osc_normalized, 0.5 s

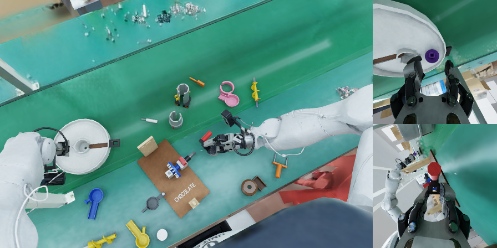R 361 -153 74, 35 84 -41, -41 -25 -88, 25. L 596 359 83, 32 13 -94, 34 91 24, 52. Camera 216 4 910, 29 -14 -95, -44 -90 0

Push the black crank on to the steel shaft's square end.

[0.024, 0.110, -0.062, 0.078, 0.109, -0.109, 1.00, 0.000, 0.000, 0.000, 0.000, 0.000, 0.000, 0.14]
